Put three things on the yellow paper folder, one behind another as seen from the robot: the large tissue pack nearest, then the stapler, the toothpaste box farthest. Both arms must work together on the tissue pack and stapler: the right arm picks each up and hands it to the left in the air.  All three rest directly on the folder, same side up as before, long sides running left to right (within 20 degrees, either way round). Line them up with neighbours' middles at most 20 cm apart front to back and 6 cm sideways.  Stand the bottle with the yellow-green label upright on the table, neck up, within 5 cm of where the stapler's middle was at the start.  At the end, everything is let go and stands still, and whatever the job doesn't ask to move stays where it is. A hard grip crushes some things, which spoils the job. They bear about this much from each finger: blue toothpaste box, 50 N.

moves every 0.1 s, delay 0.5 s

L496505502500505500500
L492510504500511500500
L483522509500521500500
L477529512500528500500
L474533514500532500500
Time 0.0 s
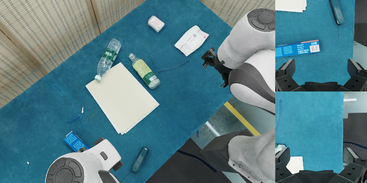C573 R570688322500600500562499422085e644603230 L470687242501600501565500424085e547602153

L473533514500534501500
L474533514500534501500
L474534514500533500500
L474535514500533500500
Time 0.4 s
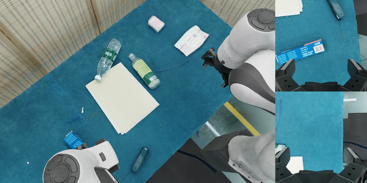C573 R570688322500600500562499422085e644603230 L466693245501600501545500411085e541599156

L474535514500534500500
L477536512500532500500
L479536511501529500500
L485528509501521500500
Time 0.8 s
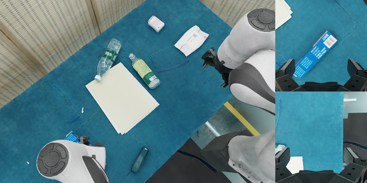C573 R570688322500600500562499422085e644603230 L456707250500600500495500400085e527595168

L490522506500513500500
L496509504500506500500
L498502502
hold
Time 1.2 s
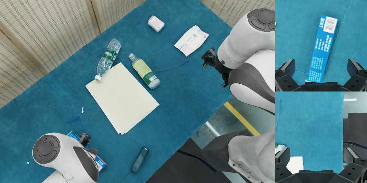C573 R570688322500600500562499422085e644603230 L446722255500600499448499415085e515595184

hold
hold
hold
L500508500500500500495
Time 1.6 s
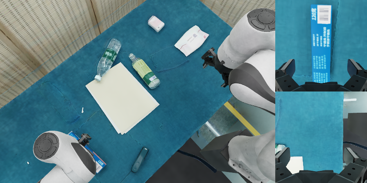C573 R570688322500600500562499422085e644603230 L442730257500600499434499425085e510597192

L500515500500500500495
L498531501
L498540502
L498544502
L499542502
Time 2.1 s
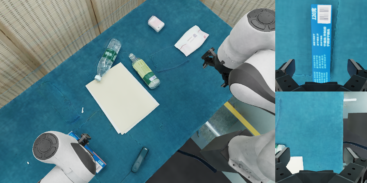C573 R570688322500600500562499422085e644603230 L442730257500600500434500425084e510597193

L499531502
L498523502
L499512502501500500460
L499508501501500500460
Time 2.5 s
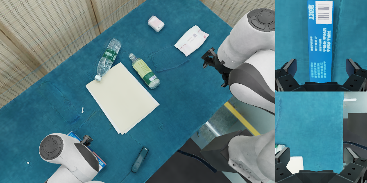C573 R570688322500600500562499422085e644603230 L442743257500600499434499425080e506600201

L499504501500500500460
L500502501500500500460
L500500502500500500460
L500500501500500500460
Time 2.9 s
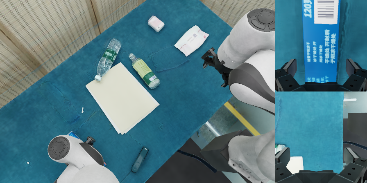C573 R570688322500600500562499422085e644603230 L442755257500600499434499425078e500605211

L500501500500500500460
L500501500500500500460
L500496501500500500460
L501491503
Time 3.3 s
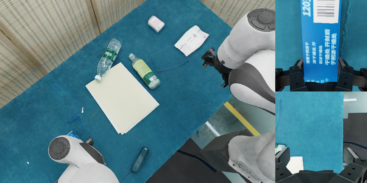C573 R570688322500600500562499422085e644603230 L442756257500600500434500425044e499606212

L504476513500497500490
L507464522500494500490
L512463538500486500490
L515470547499477500490
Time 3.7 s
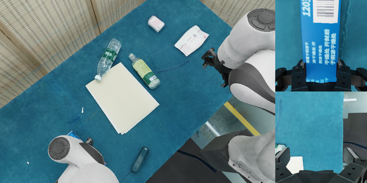C573 R570688322500600500562499422085e644603230 L442756257500600500434500425040e500605212

L517482556499471500490
L517487559499467500490
L516493558499466500490
L517496559499466500490
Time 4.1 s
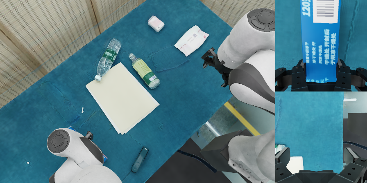C573 R570688322500600500562499422085e644603230 L444746264500600501441500420041e504603209

L518499561500466500490
L517502561500466500490
L517507559500466500490
L516510559500467500490
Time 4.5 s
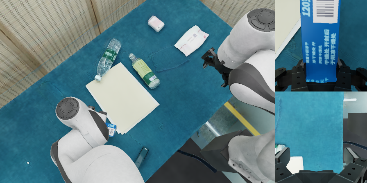C573 R570688322500600500562499422085e644603230 L452738287500600500482500402041e508604214

L515518554500474500490
L513524550499480500490
L508528535499488500490
L505526524500496500490
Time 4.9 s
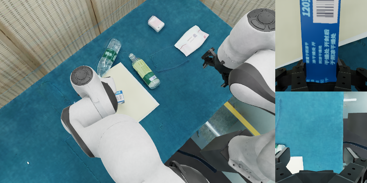C573 R570688322500600500562499422085e644603230 L460739312500600500533500406041e510612227

L501516509
L498507504
L498501502501500499517
L499501501500500499517
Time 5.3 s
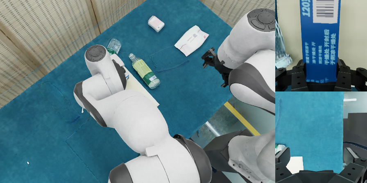C573 R570688322500600500562499422085e644603230 L467748333500600499564500423041e513625241

L499501501500500500517
L500501501500500500512
hold
hold
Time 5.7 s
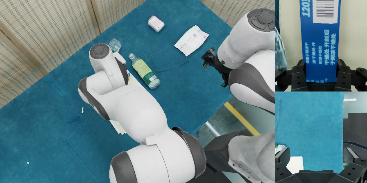C573 R570688322500600500562499422085e644603230 L467755337500600499566500425041e512631246

hold
hold
hold
R503504508497504501465 L500493500
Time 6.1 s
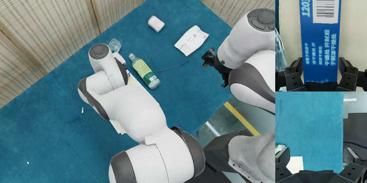C573 R570688322500600500562499422085e644603230 L467755338500600499566499425058e512632246

R505508516494508502465 L500485500
R510517534487516504469 L508470503500497499500
R512522546483522505478 L514460505500495499500
R515526555480526506488 L531461514499487496500
R514525556479526506500 L543467520499480493500
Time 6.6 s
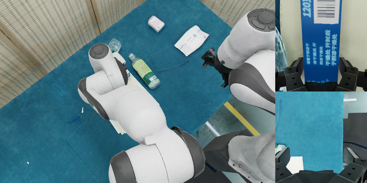C573 R570688322500600499561499421083e643602232 L467755338500600500566500425058e512631246

R513524554479526506500 L553479527499475490460
R514524555479526506500 L556485530500471489460
R514525555479526506500 L556491530500469489460
R514525555479526507500 L557494531500469490460
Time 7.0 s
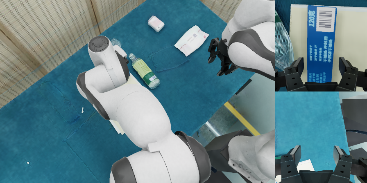C573 R576696336491598481538485409051e633597247 L472742340503600501572499430058e514627243

R514526556480527507500 L559496531500470489464
R514526555479527507500 L559497533500470489474
R514526555479526507500 L557500532500470489484
R514527557479526507500 L557501532500469490493
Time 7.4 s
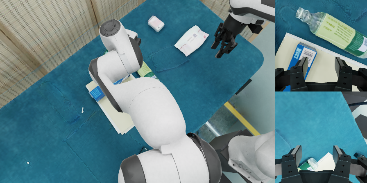C573 R582708359471587459502458409050e618598279 L494733351517599504592486464040e519626243

R514529556480526506500 L558503532501469490500
R514529554480526506500 L558504532501470490500
R512530550483523506500 L556509531500472490500
R511531546485519505500 L554512531500473490499
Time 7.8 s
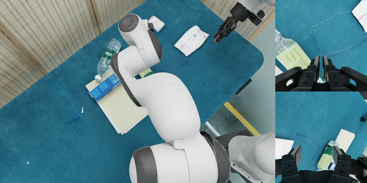C573 R589719381444569453473432432050e613613309 L519730364529595514595470509004e525629246

R507525532491511503500 L543514526501480493499
R503517522496505502500 L532514519501488496499
R500505509 L514508510500495498499
R500500504 L503502506
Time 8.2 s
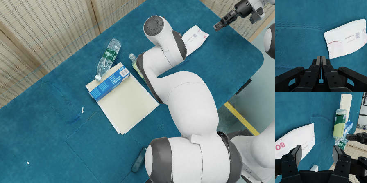C573 R596733403422550462460414469050e620637330 L544732377533590529576456549001e534635249

hold
hold
hold
hold
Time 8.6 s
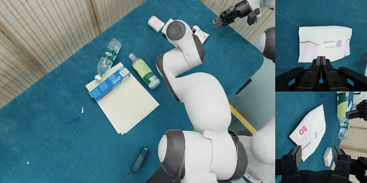C573 R599742415415542470460409485050e627653337 L561737386533587538557450566001e541644252

R499502500 L501508500
R499504500 L500515501
R498509500 L500528503
R498512501 L501536504501499500499
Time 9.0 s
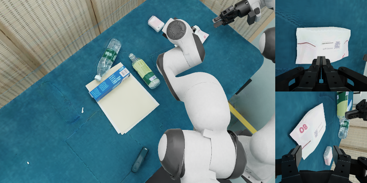C573 R599742416415542470460409486050e627654337 L561737387533586538556450566001e541646253

R497514501 L500535503
R497514501 L501529502
R494512501 L501517502
R492511500 L500512502
R487508497 L500509501
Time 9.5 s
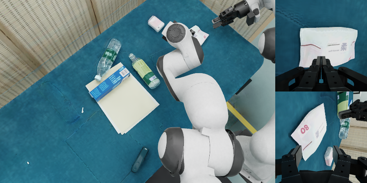C573 R598744415415542470460409486050e627655337 L561746387532587537556451566001e541650255

R483506495 L500508500
R478503493 L500507500
R476500492 L499505500
R476500491 L499505499
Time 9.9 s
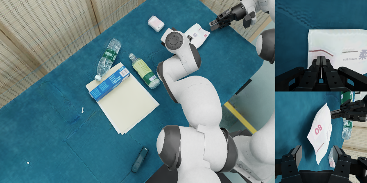C573 R597749415415542469460409486050e627658338 L562756388532587538556450566001e541658257

R477501491 L499504499
R481499493500500500460 L499503499
R485496494500500500460 L499502499
R492491497500500500460 L498493497
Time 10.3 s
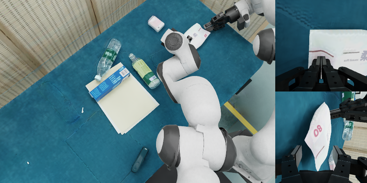C573 R589751413415542469461409486050e623656338 L562758388532587538556450566001e541659257

R496489498500501500463 L498486495
R500485501500501500473 L497476493
R502484502500500500482 L496471492
R503486502500500500485 L496475493
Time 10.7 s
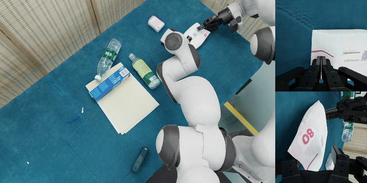C573 R581751410415542469460409486042e619651336 L561758388532587538556450566001e541658257

R503489502500500500485 L496482494
R503494500500500500485 L498492496
R501498499 L499498497
hold
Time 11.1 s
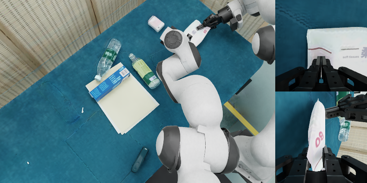C573 R579746410415542470460409486015e618648335 L560750387532586539556450566001e541653256

hold
hold
hold
R500492499 L495494494
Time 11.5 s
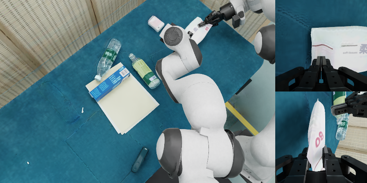C573 R580742411415542470460409486015e619646335 L559744385533586538556450566001e540646254

R500485499 L490488488501500499499
R495469491499501502490 L478479472505501494499
R491461483499501503490 L470476461508502491499
R482462466498502506490 L462479449511503489540
R475468456498503507490 L463481448513503487540
R469481445498504509490 L463484448514503486540
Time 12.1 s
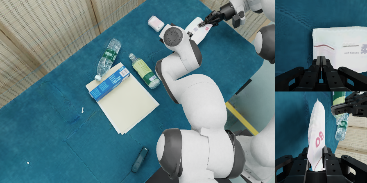C573 R580741411415542470460409486015e618644334 L558743384532587538556450566001e539643252

R468487444499504508490 L461486446514503487537
R468491443499504508490 L462484446514503486528
R468492443498504508490 L464485448514502486519
R467495443498505508490 L465488448514502487510
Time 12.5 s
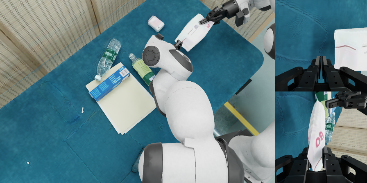C573 R575725401412536470466407489015e617631327 L545733368543577547550436558009e527625242

R466497443499504508490 L463489448514502487500
R466498444499504507490 L463488447513503487500
R466498445498504507490 L462488448513503487500
R465499445498504507490 L463489447513503487500
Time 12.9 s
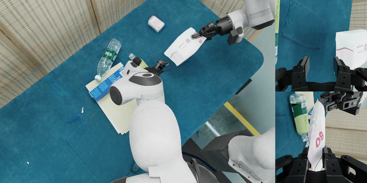C573 R562720378407524473478403493015e615617315 L528727346558557558538418542045e512613229

R464500445498504508490 L463490448514503487500
R464500450499503506490 L466493452513503488500
R466500454500502504490 L469494457511503489500
R475499469 L481495473507502493500
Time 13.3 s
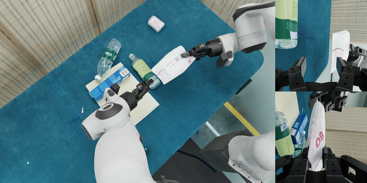C573 R547718354403511477489401497015e613610305 L512723324569533565522406524050e502608219

R483500481 L489496485505501497500
R494500495 L498497497
hold
hold
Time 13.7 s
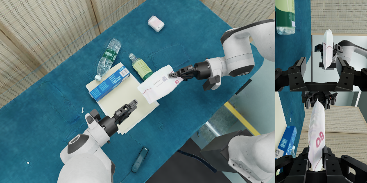C573 R533718331402501480499400500015e609607300 L497719302575508566505400506050e490611214

hold
hold
hold
hold
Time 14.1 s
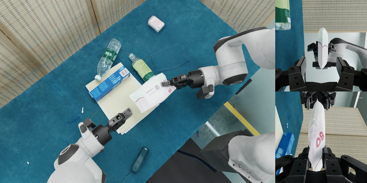C573 R527718324402500481500400500015e607605297 L494718296576500565500400501050e485613213

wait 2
L504500504
L509500507
L519501516
L525501521
L527501523
L523500521
L515500514499499500460
L511500510499499500460
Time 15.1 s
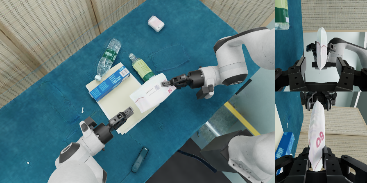C573 R527718324402501481500400500015e607605297 L496718298576500565500400500050e486613214

L504500504500499500460
L501500502500500500463
L500500500500500500472
L500501500499500500482
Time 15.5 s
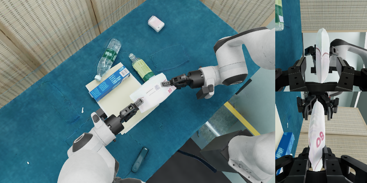C573 R527718324402501481500400500015e607605297 L506718306576500565500400500049e489613217

L500501500499500500486
L500501500499500500486
R500499500500500501540 L500501500500500500486
R500499500500500501540
